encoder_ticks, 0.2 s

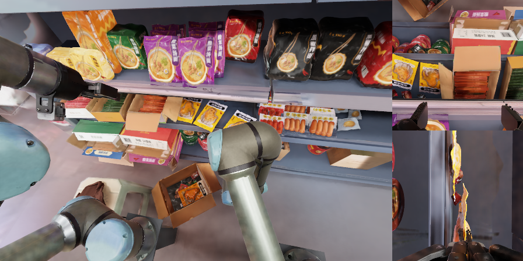R joints 114 -18 120 -282 -112 91, 505 -38 573, 100 5 0, 0 0 100, 0. L joints 73 -128 113 -105 -82 -14, 372 374 978, 50 1 -86, 0 100 1, 87. Camera 85 11 1308, 51 17 -85, 17 -98 -9
3350,1840,3412,-1155,775,3078,0,2879,596,3330,857,1120,1888,87

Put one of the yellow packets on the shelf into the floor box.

3416,1814,3428,-1134,709,3090,0,2879,596,3330,857,1120,1888,87
